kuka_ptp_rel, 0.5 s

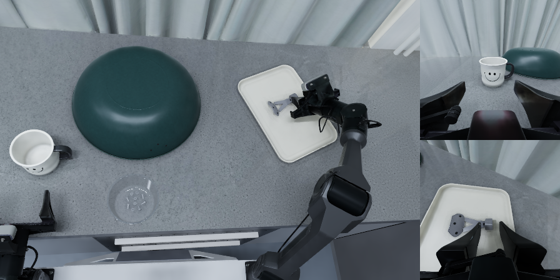R joints -30 114 -90 50 47 -87, 497 -429 51, 68 25 -69, 45 -88 13, 37. L joints 2 -2 3 -4 10 4, 184 300 69, 99 3 -11, 3 -100 -2, 100. Camera -4 4 847, 40 -17 -90, -4 -99 16

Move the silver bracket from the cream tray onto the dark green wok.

R: PTP_REL {A1 0.51, A2 1.27, A3 0.45, A4 1.40, A5 -1.31, A6 -1.45}
R: GRIP(35.9)
